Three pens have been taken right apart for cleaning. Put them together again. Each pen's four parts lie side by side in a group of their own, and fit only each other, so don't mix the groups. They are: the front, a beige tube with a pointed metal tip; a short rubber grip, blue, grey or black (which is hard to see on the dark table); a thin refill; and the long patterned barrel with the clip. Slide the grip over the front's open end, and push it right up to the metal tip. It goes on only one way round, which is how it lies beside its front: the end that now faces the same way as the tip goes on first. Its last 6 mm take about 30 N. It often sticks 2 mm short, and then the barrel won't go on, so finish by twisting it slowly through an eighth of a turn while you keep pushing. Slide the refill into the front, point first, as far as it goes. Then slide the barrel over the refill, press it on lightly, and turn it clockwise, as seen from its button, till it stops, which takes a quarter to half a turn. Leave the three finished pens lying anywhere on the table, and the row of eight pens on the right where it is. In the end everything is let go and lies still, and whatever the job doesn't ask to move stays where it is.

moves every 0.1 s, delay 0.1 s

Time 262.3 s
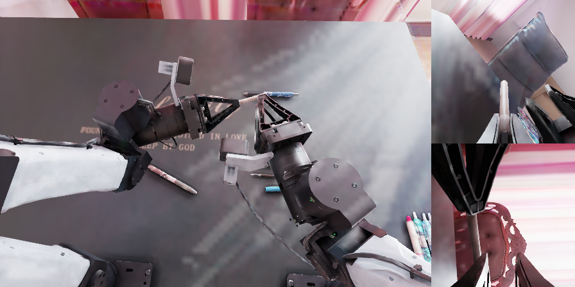C565 R517590310469501595500400501022 L508595315595501531521425437009

R510544481466500488500
R511546480465501488500
R512547479464501489500
R512545477464501490500
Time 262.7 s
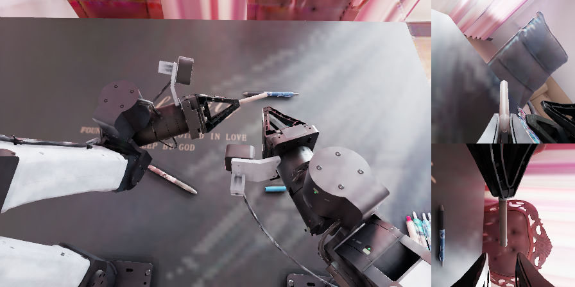C565 R520595306471526592492404525022 L508595315595501531521425437009

R512541476465502492500
R513538475466502493500
R514537476467503493500
R514536475467504494500
